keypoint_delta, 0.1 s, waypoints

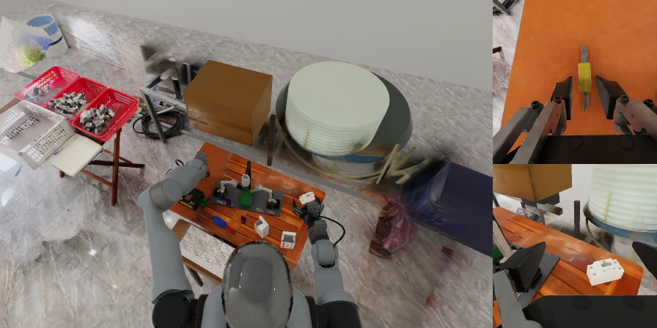R 238 1194 645, -12 26 96, 99 -1 12, 98. L -260 1320 860, -3 87 49, 96 16 -23, 30. Camera 1338, -2 82 57, 100 2 0

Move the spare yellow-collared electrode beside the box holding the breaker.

L501499500471497506529506493
